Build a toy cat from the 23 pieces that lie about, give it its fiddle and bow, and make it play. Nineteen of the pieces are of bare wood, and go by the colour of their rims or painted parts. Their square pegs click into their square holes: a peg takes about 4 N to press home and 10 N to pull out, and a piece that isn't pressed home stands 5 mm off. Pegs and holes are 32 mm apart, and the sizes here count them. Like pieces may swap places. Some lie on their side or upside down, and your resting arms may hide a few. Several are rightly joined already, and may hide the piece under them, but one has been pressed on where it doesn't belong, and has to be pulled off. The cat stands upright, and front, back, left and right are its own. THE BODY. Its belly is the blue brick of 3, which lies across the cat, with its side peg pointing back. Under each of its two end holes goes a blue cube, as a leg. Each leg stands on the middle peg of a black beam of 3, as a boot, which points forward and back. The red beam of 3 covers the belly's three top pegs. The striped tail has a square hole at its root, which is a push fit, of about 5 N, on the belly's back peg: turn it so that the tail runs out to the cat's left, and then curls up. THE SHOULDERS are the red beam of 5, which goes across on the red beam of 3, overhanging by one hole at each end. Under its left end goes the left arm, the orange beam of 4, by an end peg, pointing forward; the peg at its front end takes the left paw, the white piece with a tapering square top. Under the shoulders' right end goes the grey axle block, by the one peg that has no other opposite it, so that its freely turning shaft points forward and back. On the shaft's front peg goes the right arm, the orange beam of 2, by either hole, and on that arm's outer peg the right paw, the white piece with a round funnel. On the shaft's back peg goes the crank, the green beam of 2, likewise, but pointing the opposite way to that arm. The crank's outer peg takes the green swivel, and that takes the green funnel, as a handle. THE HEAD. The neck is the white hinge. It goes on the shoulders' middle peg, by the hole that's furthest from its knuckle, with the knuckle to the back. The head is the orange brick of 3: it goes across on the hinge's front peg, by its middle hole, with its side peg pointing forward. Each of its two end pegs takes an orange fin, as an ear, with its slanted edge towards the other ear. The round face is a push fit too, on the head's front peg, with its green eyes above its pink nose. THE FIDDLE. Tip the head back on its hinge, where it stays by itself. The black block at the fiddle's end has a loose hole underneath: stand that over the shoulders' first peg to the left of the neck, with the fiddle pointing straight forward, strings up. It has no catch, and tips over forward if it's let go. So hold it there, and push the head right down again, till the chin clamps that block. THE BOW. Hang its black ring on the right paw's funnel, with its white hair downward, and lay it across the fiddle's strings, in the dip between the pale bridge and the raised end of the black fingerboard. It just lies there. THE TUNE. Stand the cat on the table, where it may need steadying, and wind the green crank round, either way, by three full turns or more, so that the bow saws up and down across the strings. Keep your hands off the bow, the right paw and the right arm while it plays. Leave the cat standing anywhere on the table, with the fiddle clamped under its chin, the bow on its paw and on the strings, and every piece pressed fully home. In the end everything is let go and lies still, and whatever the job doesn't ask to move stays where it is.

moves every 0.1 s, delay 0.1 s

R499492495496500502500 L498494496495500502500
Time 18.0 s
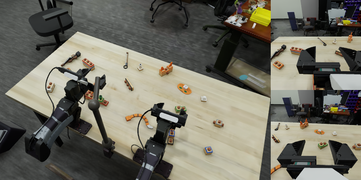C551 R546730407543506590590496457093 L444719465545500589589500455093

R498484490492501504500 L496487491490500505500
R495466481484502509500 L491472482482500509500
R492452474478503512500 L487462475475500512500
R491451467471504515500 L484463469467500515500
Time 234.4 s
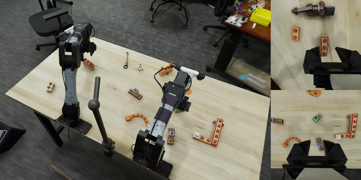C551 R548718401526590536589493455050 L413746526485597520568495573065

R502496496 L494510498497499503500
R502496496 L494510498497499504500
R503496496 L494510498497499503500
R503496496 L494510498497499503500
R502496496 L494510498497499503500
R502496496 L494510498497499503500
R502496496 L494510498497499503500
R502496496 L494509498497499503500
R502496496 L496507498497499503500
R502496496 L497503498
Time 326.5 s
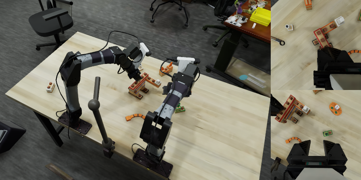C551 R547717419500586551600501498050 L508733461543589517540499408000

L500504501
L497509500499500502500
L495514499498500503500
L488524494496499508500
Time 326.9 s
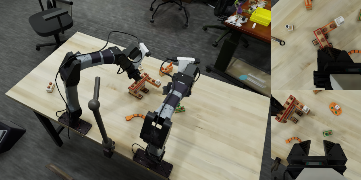C551 R547716419500586551600501498050 L508733461543588518540499408000

L480534490493499512500
L467549483489499520500
L454564475485499527500
L438577466480499535500
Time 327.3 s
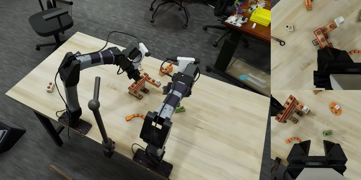C551 R547716419500586551600501498050 L508733461544588518540499408000

L421590455475499543500
L408595448471499549500
L394602439467499556500
L395601439468499555500
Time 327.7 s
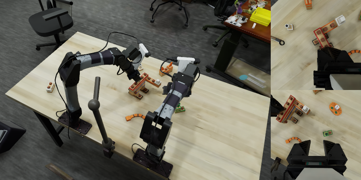C551 R547716419500586551600501498050 L508734461543588518540499408000

L395596439468499554500
L395596439468499554500
L395596439468499554500
L395596439468499554500
L395596439468499554500
L395596439468499554500
L395596439468499554500
L395596439468499554500
L395596439468499554500
L429565459478499537500
L463533478488500519500
L484514491494500509500
L505499503500500499500
R503495494500504500500 L503490503
R506489488499508500500 L501482502
R509482480498514499500 L502475515500499500500
R512478474498518499500 L503472529501498499500
R512482473497518500500 L503494550501496499500
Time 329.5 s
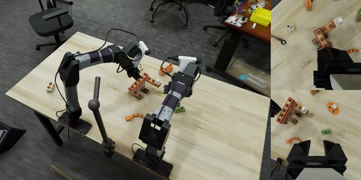C551 R549711416506585552599500489050 L508725463545587519541499409000

R511488474496517501500 L500521568499495501500
R507497482496512501500 L499540576498496502514
R504503489496507501500 L504542580500497501513
R502505493497504501500 L509532577503500498537
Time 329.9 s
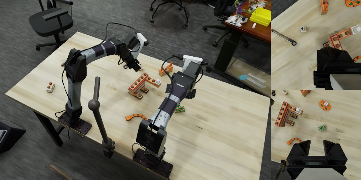C551 R551706411513586550597499477050 L506732482540589521549499413008

R502504496497502501500 L513523576505501496527
R502504497 L513519567505501495540
R502504498 L511520560503501496526
R502504498 L510523543502502497513
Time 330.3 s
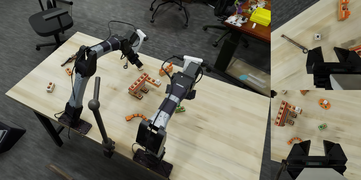C551 R550707410513586549597499476050 L507740504540588525553500415059

R502504499 L511525531501503498500
R502504499 L510526517500503499500
R503504499 L512523513501503498500
R502504499 L511519512501503498500
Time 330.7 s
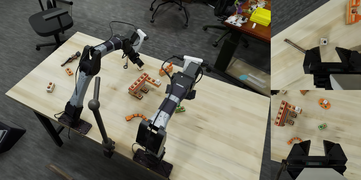C551 R550707410513586549597499475050 L508746511541588525553499415065

R502504499 L510517511502502498500
R502504499 L508516509
R502504499 L507515508
R502504499 L505516507
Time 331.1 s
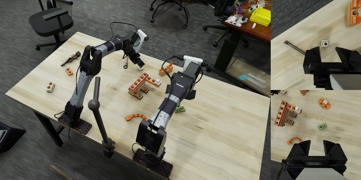C551 R550707410513586549597499475050 L509746513542587526553500415065

R502504499 L504516506
R502503499 L503517506
R501503500 L503517506
R501503500 L503517506
R501503500 L503517505
R501503500 L503517505
R501503501 L503517505
R501503501 L503517505
R501503501 L503517505
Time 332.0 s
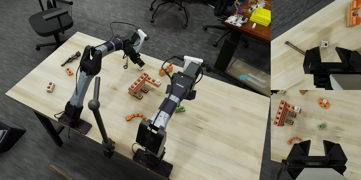C551 R551707409513587548597499475050 L510746513543587527553500415065

R501503500 L503515504
R501503500 L502509503
R501502500 L502501502
R500502500 L503496502
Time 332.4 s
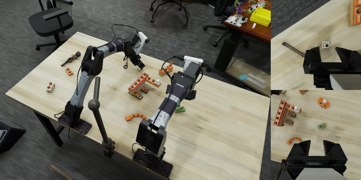C551 R551707409513587548597499475050 L510752514541588525552500415065

R500502501 L503495502
R500502501 L502496502
R500502501 L502496502
L502496501
L502496501
L502496501
L501496501
L501496501
L501496501
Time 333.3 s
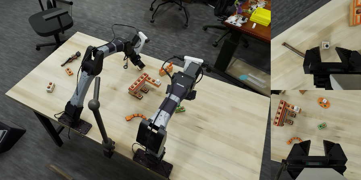C551 R551707409513587547597499474050 L511751514542587525552500414065

L501496501
L503503503
L505510504501502499500
L507516505
L507521505
L506522504
L506519504
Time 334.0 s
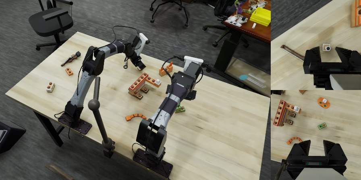C551 R551707409513587547597499474050 L512757516543587525551500414065

L505516503
L505514503
L504512502
L503512501
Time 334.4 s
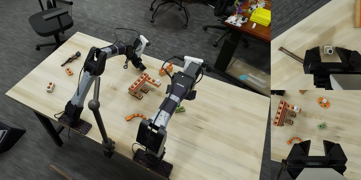C551 R551707409513587547597499474050 L513760517543587526551500414065

L502509500
L502507499
L501505499
L501505498
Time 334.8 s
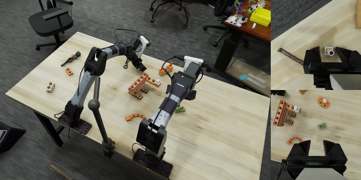C551 R551707409513587547597499474050 L514762518543586526551500414065

L501505498
L501505498
L501504498
L501504498
L501504498
L500505498
L501504498
L501504498
L501504498
L501503498
L501503498
L501503498
L501503498
L500503498
L500502499
hold
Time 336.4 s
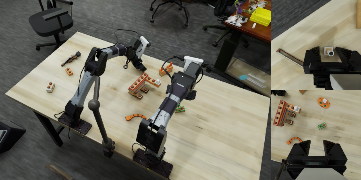C551 R551707409513587547597499474050 L514762517543587526550500414065

hold
L499501500500500500460
L499500500500500500460
L500500500500500500460
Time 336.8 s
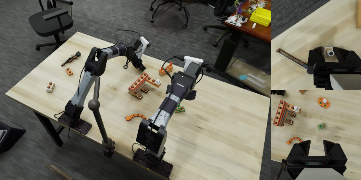C551 R551707409513587547597499474050 L514763517543587525550500414039

L499500500500500500470
L499500500500500500471
L499500500500500500471
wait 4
L499489500
L499479499
L485467498498494502490
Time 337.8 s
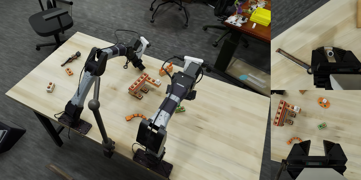C551 R551707409513587547597499474050 L514763517543587525550500414031

L472455497497488504490
L447454497497480506490
L425452497498472507490
L408456499499467507490
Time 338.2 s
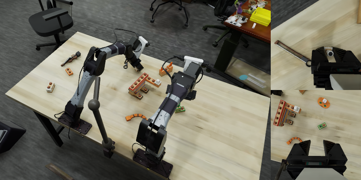C551 R551707409513587547597499474050 L507760514536591522557498418031

L402463501500464507490
L404472500501462507490
L406476497501462507490
L408476496503462507490
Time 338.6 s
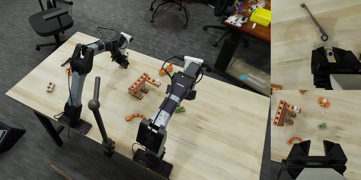C551 R551707409513587547597499474050 L477754513520594528581500441031

L407473497505461507490
L405472496507460506490
L405472496508459506490
L404473495510458505490
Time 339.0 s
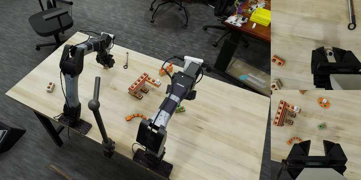C551 R551707409513587547597499474050 L449752511504595532596505474031

L405473496511458505490
L405473495512459503490
L405472495514459502490
L409473494514461501490
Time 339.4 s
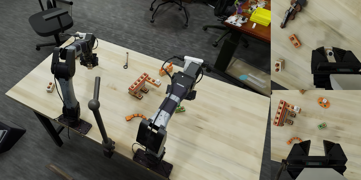C551 R551707409513587547597499474050 L420749509487593535599508514031

L413474494515464500490
L424479497514469500490
L433484497513473500490
L457495502510482501490
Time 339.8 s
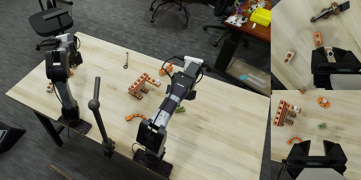C551 R551707409513587547597499474050 L392747507477590537588503548031

L476503505508489501490
L488506507506494502490
L493507508505496502490
L493506507504497502490
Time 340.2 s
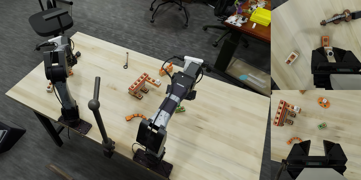C551 R551707409513587547597499474050 L385750507474588539582500557031

L493505506503497502490
L494500505503497502490
L495496504502497502490
L495495502502497502490
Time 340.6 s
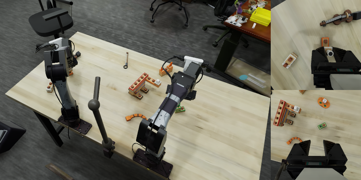C551 R551707409513587547597499474050 L384753508473588540582499557031

L494495501501497502490
L494495500501497502490
L494495500501497502490
L494495500501497502490
L494495500501497502490
L495495500501497502490
L495496499501497502490
L495495500501497502490
L494495499501497502490
L494496499501497502490
L494496499501497502490
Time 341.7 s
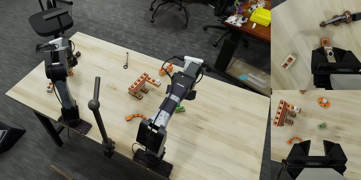C551 R551707409513587547597499474050 L384753509473587541582498558031

L495496499500497502490
L495496499500497502490
L495495499500498502490
L494496499500498502490
L494496499500498502490
L495495499500498502490
L496496499
L496496499
L495496499
L495495499500498502490
L495495499500498502490
L495497499500498502490
L495499499500498502490
L495501499500497502490
L495503499500497502490
L495504498499497502490
L494504498499497502490
L494503499500497502490
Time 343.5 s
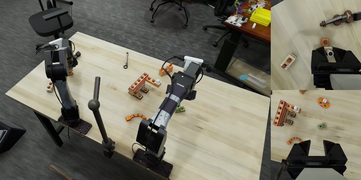C551 R551707409513587547597499474050 L384755509473588540581498558031

L493503499500497502490
L494502498500497502490
L494500499500497502490
L495498499500497502490
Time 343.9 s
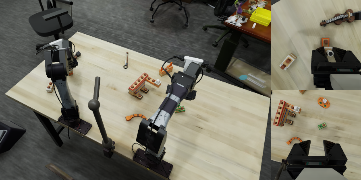C551 R551707409513587547597499474050 L384756509473588540581498558031

L495497499500497502490
L494497499500497502490
L494497499500497503490
L494497499500497503490
L494497499500497503490
L493497499500497502490
L493497499500497503490
L495497499500498502490
L495497499
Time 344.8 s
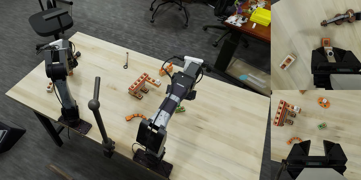C551 R551707409513587547597499474050 L384756508473588539581499559031

L495497499
L496497499
L497497500
L497497500
L496497500
L496497500
L497498500
L497497500
L497497500
L497497500
L497498500
L497497500
L497497500
L497498500
L497499500
L497500500
L497501501
L497502501
L497504501499499501490
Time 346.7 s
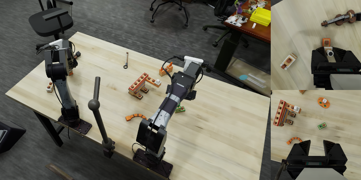C551 R551707409513587547597499474050 L383756509472587539580499559031

L497505500
L498506500
L498507499498500500490
L499507498
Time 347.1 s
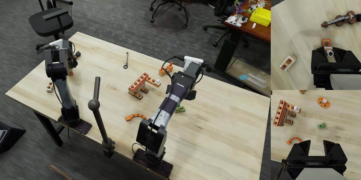C551 R551707409513587547597499474050 L383756509471587540580500560031

L499507498
L499507498
L499507498
L499507498
L499507498
L499507498
L499507498
L499501498
L499494499499500500490
L499487499
L500481500500500500490
L499482501
L499484502
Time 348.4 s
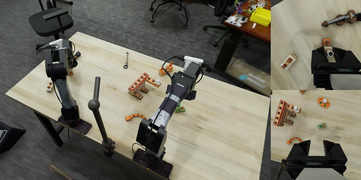C551 R551707409513587547597499474050 L383756509471588538580500560031

L499488501
L499490501
L499492501
L498494501503499501490
L498495500
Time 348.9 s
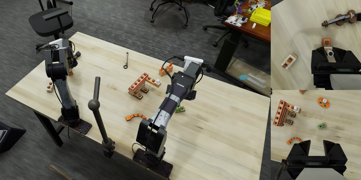C551 R551707409513587547597499474050 L383756508471588538580501560031

L498495500
L498494500
L498492501
L498492501
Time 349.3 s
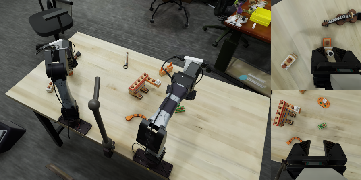C551 R551707409513587547597499474050 L383756508471588538580500560031

L498492500
L498492500
L498492500
L498493500
L498492500
L499492500
L498492500
L498492500
L499492500
L499492500
L499492500
L499492500
L498492500
L499492500
L499493501
L499494501
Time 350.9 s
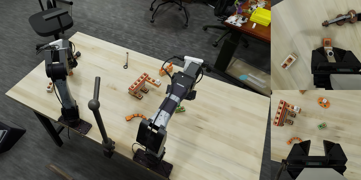C551 R551707409513587547597499474050 L383756508471588538580500560031

L499494501
L499494501
L499494501
L499494501
L499494501
L499494501
L499496501
hold
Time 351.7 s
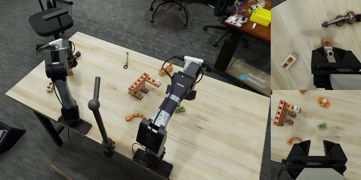C551 R551707409513587547597499474050 L383754508470587539580500560031

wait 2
L500501500
L500502500
L500503501499500500490
L500504500
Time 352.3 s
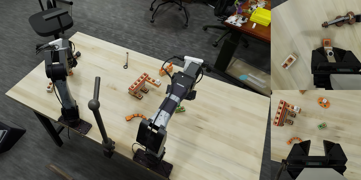C551 R551707409513587547597499474050 L383755508470587540580500560031

L500505501
L500507501498500500490
L500509501
L500510501497500500490
L500510501
L501510500497500499490
L501510501497500499490
L501510501497500499490
L501510501497500499490
L501510501497500499490
L501510500497500499490
L501508501
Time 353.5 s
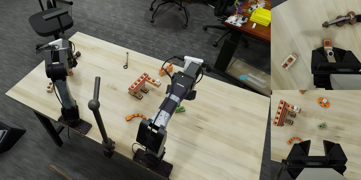C551 R551707409513587547597499474050 L382756508470587539579501561031

L501503502
L501503501
L501503501
L501503501
L501504501
L501504501
L501504501
L501505500
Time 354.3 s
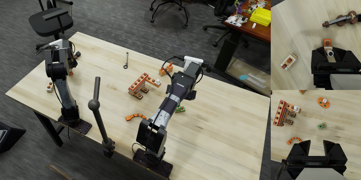C551 R551707409513587547597499474050 L382756509470587538579501561031

L501505500
L501505500
L501505500
L501505499
L501505499
L501505499
L501505499
L501505499
L501505499
L501505498
L501499499
L501493499
L500487499500500500490
L500481499
L500483500
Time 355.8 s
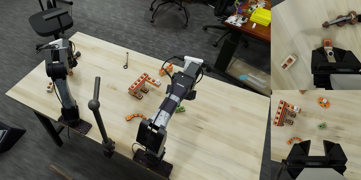C551 R551707409513587547597499474050 L382756509470588537579502561031

L500484501
L500488500503500501490
L500491500503501501490
L500493500504501501490
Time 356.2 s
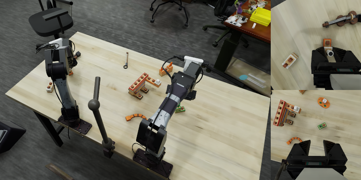C551 R551707409513587547597499474050 L382755509470588536579502561031

L501495500504501501490
L501495499503501501490
L501494499503501501490
L501492500504501501490
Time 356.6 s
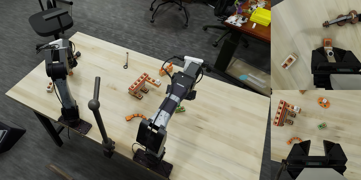C551 R551707409513587547597499474050 L382756509470588537579502561031

L501492499503501501490
L501492499
L501492498
L500492498
